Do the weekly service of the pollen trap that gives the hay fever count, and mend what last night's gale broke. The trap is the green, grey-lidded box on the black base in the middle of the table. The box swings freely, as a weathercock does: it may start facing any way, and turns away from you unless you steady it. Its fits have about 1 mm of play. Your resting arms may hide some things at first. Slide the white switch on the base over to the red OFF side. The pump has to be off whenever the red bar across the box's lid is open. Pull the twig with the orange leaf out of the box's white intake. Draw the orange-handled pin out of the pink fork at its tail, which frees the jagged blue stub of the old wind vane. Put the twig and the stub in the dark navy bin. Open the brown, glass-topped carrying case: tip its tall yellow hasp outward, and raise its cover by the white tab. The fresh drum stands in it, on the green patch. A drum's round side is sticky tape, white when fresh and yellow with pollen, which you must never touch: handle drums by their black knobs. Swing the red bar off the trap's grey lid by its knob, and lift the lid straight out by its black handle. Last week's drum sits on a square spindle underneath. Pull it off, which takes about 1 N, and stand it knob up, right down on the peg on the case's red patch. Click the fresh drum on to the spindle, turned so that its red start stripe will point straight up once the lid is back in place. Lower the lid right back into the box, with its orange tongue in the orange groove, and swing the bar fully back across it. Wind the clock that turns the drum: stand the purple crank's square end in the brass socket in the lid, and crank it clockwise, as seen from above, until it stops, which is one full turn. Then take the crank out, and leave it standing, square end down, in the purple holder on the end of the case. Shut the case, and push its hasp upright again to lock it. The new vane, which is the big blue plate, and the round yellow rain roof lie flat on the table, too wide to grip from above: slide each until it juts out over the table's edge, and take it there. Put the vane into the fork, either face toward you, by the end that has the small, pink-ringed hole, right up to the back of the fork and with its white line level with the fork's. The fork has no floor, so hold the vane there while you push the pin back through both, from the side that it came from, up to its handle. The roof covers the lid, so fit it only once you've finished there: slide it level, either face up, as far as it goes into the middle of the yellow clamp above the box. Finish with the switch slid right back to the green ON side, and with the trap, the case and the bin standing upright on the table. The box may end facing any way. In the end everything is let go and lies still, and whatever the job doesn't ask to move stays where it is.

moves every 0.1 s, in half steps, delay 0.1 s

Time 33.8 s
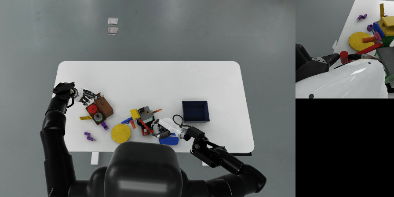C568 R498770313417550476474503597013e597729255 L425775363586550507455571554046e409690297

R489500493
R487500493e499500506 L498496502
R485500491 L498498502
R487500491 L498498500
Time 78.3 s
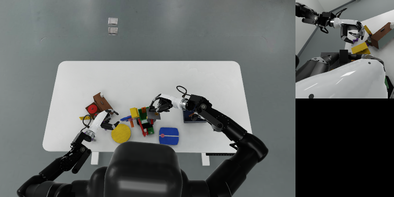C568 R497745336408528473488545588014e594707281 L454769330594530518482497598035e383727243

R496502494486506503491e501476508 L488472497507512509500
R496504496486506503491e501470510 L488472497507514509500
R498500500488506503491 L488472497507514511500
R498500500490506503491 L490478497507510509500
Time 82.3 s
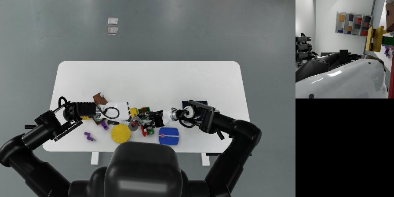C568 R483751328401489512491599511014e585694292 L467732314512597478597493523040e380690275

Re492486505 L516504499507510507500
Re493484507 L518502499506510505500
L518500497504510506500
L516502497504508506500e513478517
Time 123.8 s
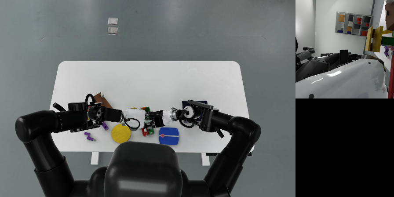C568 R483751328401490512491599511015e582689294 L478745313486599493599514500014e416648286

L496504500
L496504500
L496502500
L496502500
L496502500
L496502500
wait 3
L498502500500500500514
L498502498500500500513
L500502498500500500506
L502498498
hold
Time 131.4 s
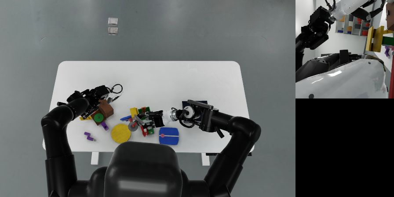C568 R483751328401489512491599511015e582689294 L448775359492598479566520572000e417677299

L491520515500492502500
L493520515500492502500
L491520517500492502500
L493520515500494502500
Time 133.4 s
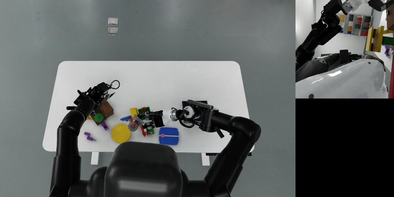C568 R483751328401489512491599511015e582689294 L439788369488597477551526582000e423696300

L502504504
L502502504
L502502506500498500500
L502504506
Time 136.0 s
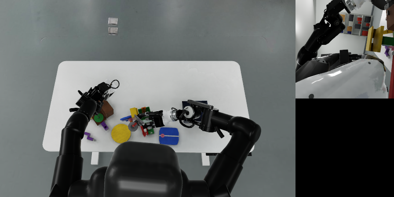C568 R483751328401489512491599511015e582689294 L438791371487597477549526583000e425700299

L495506488
L489488489
L483480487
L481476492
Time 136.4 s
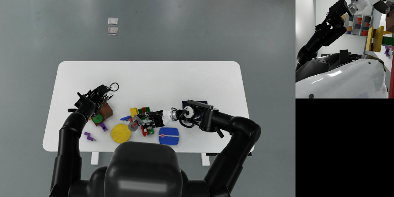C568 R483751328401489512491599511015e582689294 L436792367487596476550527582000e423699299

L488482497
L486484495
L483484491
L479482490
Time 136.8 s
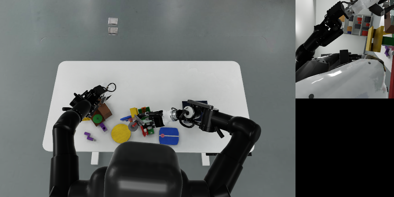C568 R483751328401489512491599511015e582689294 L433789365487596476550527582000e419693299

L477482488
L477482486
L485488493
L485492493
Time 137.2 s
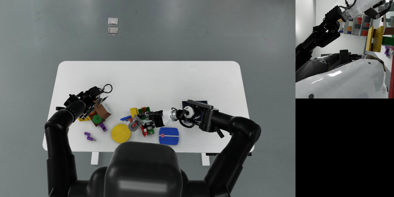C568 R483751328401489512491599511015e582689294 L429786362487596476550527583000e414688299

L483492487
L477492484
L476492482e469488489
L476492482e469488489
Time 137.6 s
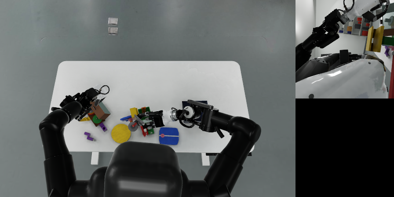C568 R483751328401489512491599511015e582689294 L426785360487596477550527582000e411685298

L485496489
L485498491
L485500489
L479502486
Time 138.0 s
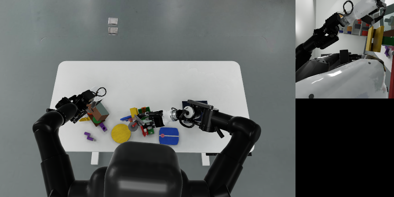C568 R483751328401489512491599511015e582689294 L422785357487596476550527582000e406684296

L479502486
L479502484
L481506484
L481508486
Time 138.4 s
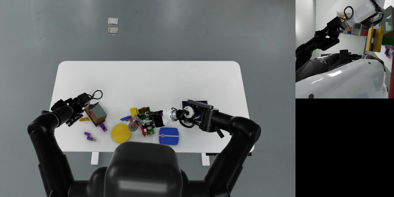C568 R483751328401489512491599511015e582689294 L417786353487596476550527582000e403683294

L481512486
L483512483
L489508489
L489508491
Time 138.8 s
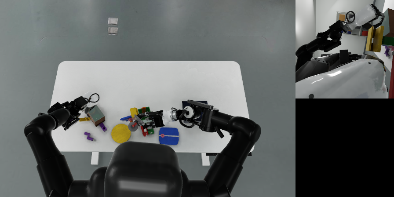C568 R483751328401489512491599511015e582689294 L413788350487596476550527583000e400683293

L487512489
L487514487
L489514489
L492496495500496498500
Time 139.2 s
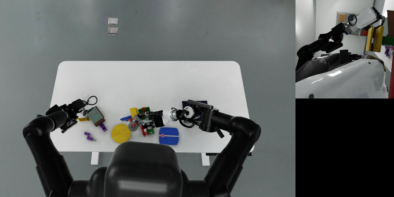C568 R483751328401489512491599511015e582689294 L410790348487596477550527583000e399684292

L492482495
L492472497500496496500
L499466506503496494500
L488478503503490490500
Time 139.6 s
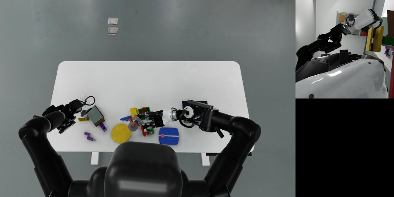C568 R483751328401489512491599511015e582689294 L408788346489596475548527583000e396682291

L478490502503484486500
L472498498503482484500
L480500498501488488500
L480502498501486486500
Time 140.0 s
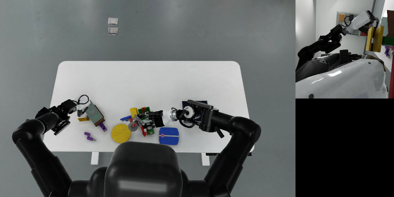C568 R483751328401489512491599511015e582689294 L404786345500597475542522588000e392682288

L478500500503482482500
L467504495503480484500
L480502498501488490500
L480502498501488488500
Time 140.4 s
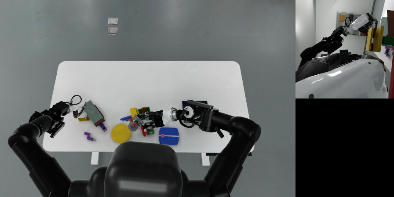C568 R483751328401489512491599511015e582689294 L400787344513596476535518592000e388684284

L478500500503482482500
L471504494503480484500
L473504492503478482500
L473504492502476476500
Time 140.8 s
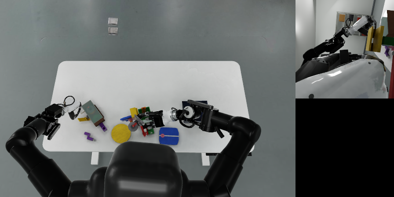C568 R483751328401489512491599511015e582689294 L396787343527594479525514596000e385686281

L475504494501482484500
L477506492501480484500
L483502493502474476500
L477508486500472474500
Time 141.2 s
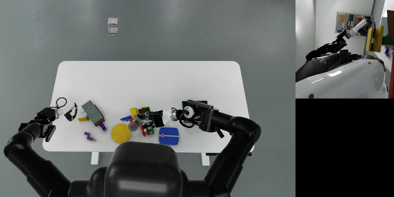C568 R483751328401489512491599511015e582689294 L392788342544589485512510599000e382690278

L481510486500472474500
L489510485500472476500
L493510485500472474500
L501508486500472474500
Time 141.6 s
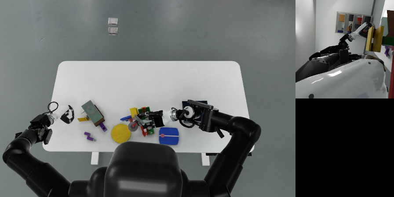C568 R483751328401489512491599511015e582689294 L390789339562578496494510599000e379694273

L501510484500474478500
L503506490501482484500
L503504492501486488500
L508500497501486486500
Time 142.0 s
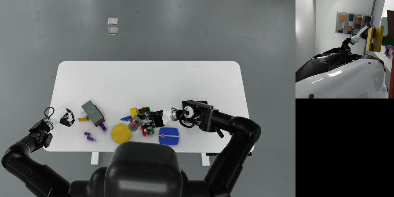C568 R483751328401489512491599511015e582689294 L390791336572569507480512597000e377697270

L508502495501486486500
L506502496501486488500e492512481
L504502498501492494500e493510483
L499506490500494494500
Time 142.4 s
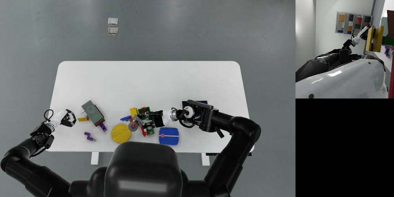C568 R483751328401489512491599511015e582689294 L392791336577562514472513595000e376699268

L502502496501492492500
L504500500501490492500
L506500500501492494500
L504498500501492494500
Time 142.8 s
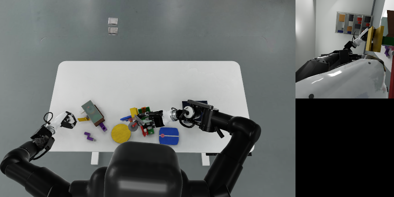C568 R483751328401489512491599511015e582689294 L393792334580558518468515594000e376700266

L502498502501492494500
L502500502501492494500
L504500502501492494500
L508500499501494494500
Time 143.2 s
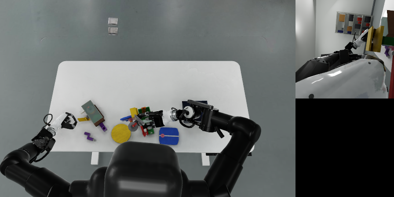C568 R483751328401489512491599511015e582689294 L393792334581555522464516592000e375701265

L508498499501494492500
L506498501501492492500
L506500501500492494500
L506500501501494494500
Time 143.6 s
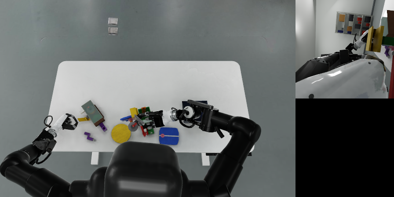C568 R483751328401489512491599511015e582689294 L394792333582551526461519590000e375702264

L502498502502496496500e497508488
Le497506488
L496502498
hold
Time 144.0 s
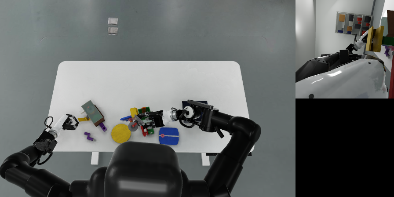C568 R483751328401489512491599511015e582689294 L395793333583549527459519589000e375703262

L500496504
L500496504
L498496504
L499496506
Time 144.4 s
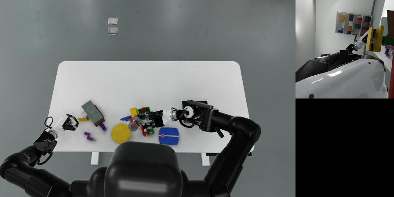C568 R483751328401489512491599511015e582689294 L395793333583549527459520589000e375703262

L499496506
L499496506
L499496506
L499496506
L498498504
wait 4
L510500505
L519502508
L521500506
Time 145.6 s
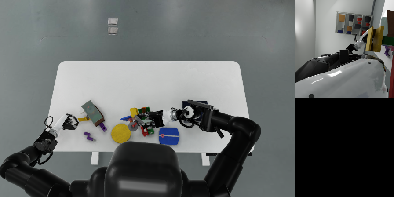C568 R483751328401489512491599511015e582689294 L396793334582549528458519589000e375703263

L519492508
L519484512
L519478516
L515482515
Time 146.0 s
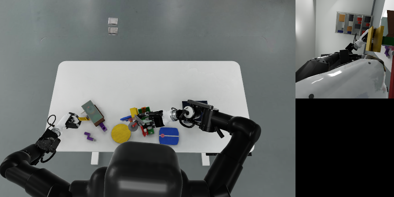C568 R483751328401489512491599511015e582689294 L399791336583549528458520589000e375702264

L511488511
L509492507
L509492507
L507492507
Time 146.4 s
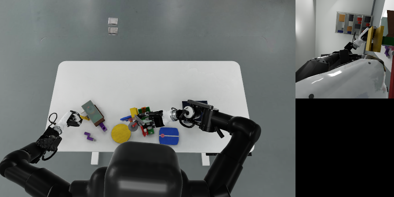C568 R483751328401489512491599511015e582689294 L401789337583549528459519589000e375701264

L506492505
L506494505
L506494505
L506496503
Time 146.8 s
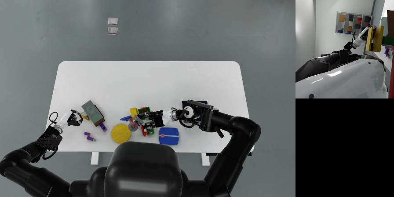C568 R483751328401489512491599511015e582689294 L402789338583549528458519589000e375700265

L506496503
L506496503
L508496505
L508494505
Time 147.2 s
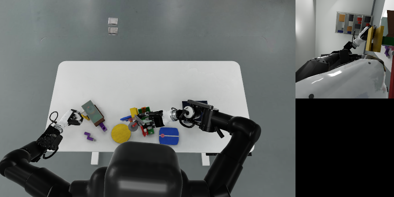C568 R483751328401489512491599511015e582689294 L402788339583549528458519589000e375700265

L510494505
L508496505
L508496505
L508496505
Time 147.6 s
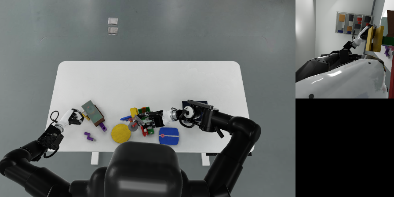C568 R483751328401489512491599511015e582689294 L403788340583549528458519589000e375700265

L506496503
L506496503
L504498502
L504498502
L504498502
L504498502
L504498502
L504498502
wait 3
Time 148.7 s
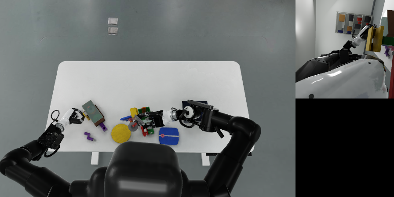C568 R483751328401489512491599511015e582689294 L404787340583549528459519589000e375700265

hold
L495492490
L491486483500502500500
L484484479500504500500
L491484485
L501480488500504500500
